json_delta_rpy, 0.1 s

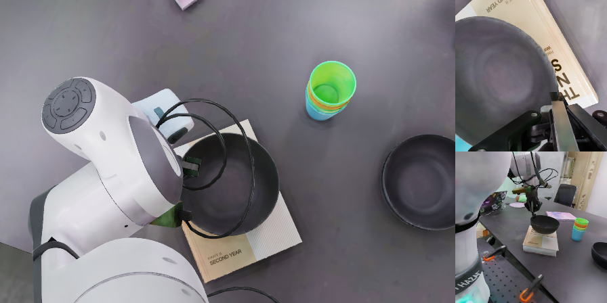R 477 209 140, 3 -27 -96, -6 96 -27, 3. Camera 335 88 1061, 21 5 -98, 25 -97 0

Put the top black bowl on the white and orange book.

{"arm": {"position": {"x": 0.2, "y": -0.6, "z": 0.0}, "grip": 0.00}}
